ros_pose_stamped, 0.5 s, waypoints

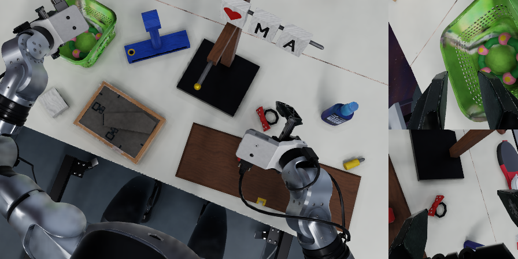R 319 -116 161, 60 46 -65, 74 -3 67, 78. L 369 351 130, 68 17 -71, -47 -64 -60, 29. Camera 133 -37 833, 18 7 -98, 37 -93 0
right_pose: {position: {x: 0.3188, y: -0.1160, z: 0.1613}, orientation: {x: 0.590, y: 0.692, z: 0.407, w: 0.089}}
right_gripper: {position: 0.0779}
left_pose: {position: {x: 0.3685, y: 0.3509, z: 0.1302}, orientation: {x: -0.854, y: 0.357, z: -0.304, w: 0.227}}
left_gripper: {position: 0.0287}

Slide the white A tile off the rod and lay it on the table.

right_pose: {position: {x: 0.3529, y: -0.1121, z: 0.2245}, orientation: {x: 0.497, y: 0.658, z: 0.512, w: 0.241}}
right_gripper: {position: 0.0776}
left_pose: {position: {x: 0.3681, y: 0.3519, z: 0.1298}, orientation: {x: -0.855, y: 0.356, z: -0.303, w: 0.227}}
left_gripper: {position: 0.0299}
